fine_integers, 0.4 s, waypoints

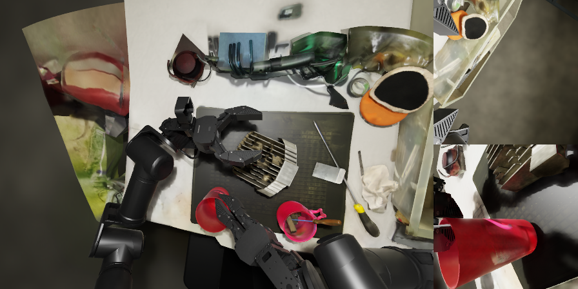R 279 100 173, 33 65 -69, -85 52 8, 10. L 473 17 222, 15 -98 11, -86 -8 51, 100. Camera 453 75 713, -5 11 -99, 15 -98 -12
27878,10009,17349,-11394,21179,5858,968,47267,1660,22193,13884,-6484,9578,10047

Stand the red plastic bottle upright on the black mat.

27696,10050,16336,-11379,21293,5878,0,47287,1669,22207,13889,-6482,9583,10004
